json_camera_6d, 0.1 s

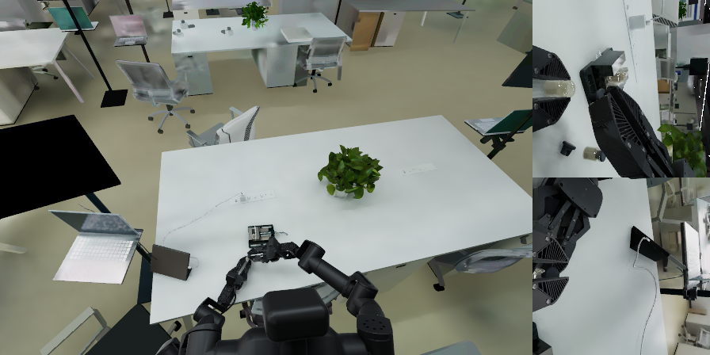R -83 398 1265, -89 24 38, 7 -76 64, 17. L -101 442 1311, 40 -54 74, 91 32 -26, 21. Camera 1301, 2 -65 -76
{"right": {"position": [-0.083, 0.398, 1.265], "rotation": [-0.444, -0.599, -0.666, 0.069, -0.764, 0.641], "gripper": 0.017}, "left": {"position": [-0.101, 0.442, 1.311], "rotation": [0.101, -0.778, -0.621, 0.911, 0.323, -0.256], "gripper": 0.021}}

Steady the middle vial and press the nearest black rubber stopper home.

{"right": {"position": [-0.089, 0.401, 1.268], "rotation": [-0.433, -0.607, -0.667, 0.074, -0.761, 0.645], "gripper": 0.000}, "left": {"position": [-0.101, 0.442, 1.311], "rotation": [0.101, -0.778, -0.620, 0.911, 0.323, -0.256], "gripper": 0.000}}
